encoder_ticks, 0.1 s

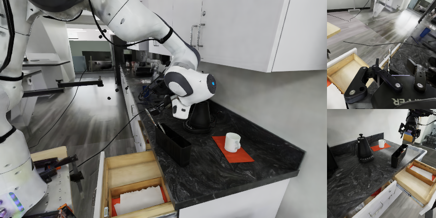R joints -14 25 0 -109 52 96 22, 551 75 236, -15 84 -51, 90 33 28, 75. Camera 180 -568 525, 51 78 -37, 84 -54 1
1894,2334,2047,810,2644,3145,2296,75

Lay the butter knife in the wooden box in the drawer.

1920,2358,2065,793,2669,3202,2280,44
